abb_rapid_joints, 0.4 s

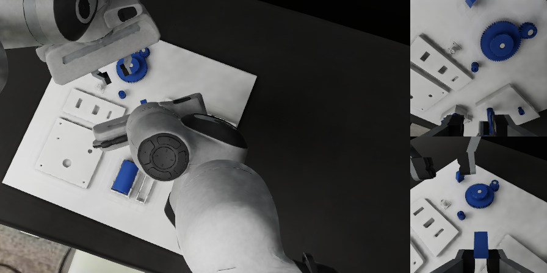R joints 34 35 -7 -120 -61 189 103, 499 123 84, 39 30 -87, 57 -82 -3, 11. L joints 7 31 -7 -108 -19 113 14, 546 194 120, -39 -35 -85, 67 -74 0, 26. Camera 268 -56 1109, 21 6 -98, 28 -96 0
T_ROB_R: MoveAbsJ [34.4,34.8,-6.6,-120.5,-60.7,188.6,102.5], vmax, fine, tool0;
T_ROB_R: g_MoveTo 10.8;
T_ROB_L: MoveAbsJ [6.5,31.1,-6.7,-107.7,-18.6,112.8,13.7], vmax, fine, tool0;
T_ROB_L: g_MoveTo 25.8;

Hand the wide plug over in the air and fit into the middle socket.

T_ROB_R: MoveAbsJ [21.8,37.2,9.5,-115.1,-60.2,182.2,90.8], vmax, fine, tool0;
T_ROB_R: g_MoveTo 0.5;
T_ROB_L: g_MoveTo 28.2;
